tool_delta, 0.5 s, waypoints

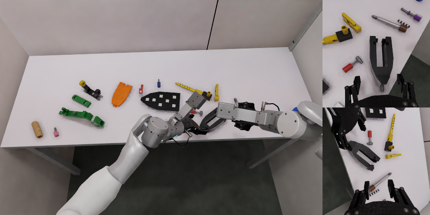R 246 667 325, -24 82 52, 16 -49 86, 36. L 138 790 350, 64 65 41, 63 -14 -77, 72. Camera 867, -1 88 47, 100 1 0

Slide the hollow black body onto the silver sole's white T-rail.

R502502499500500500499 L500513555508492514500
